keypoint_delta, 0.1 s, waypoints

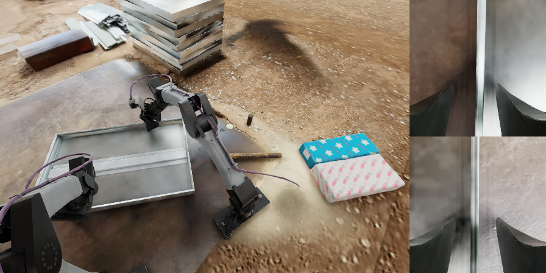R -278 693 635, -73 67 -15, -18 1 98, 49. L -442 688 212, -67 73 -13, -18 1 98, 50. Camera 714, 0 78 63, 100 0 0

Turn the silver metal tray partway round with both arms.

R501494498501502498500500507 L499499500501502505502502496
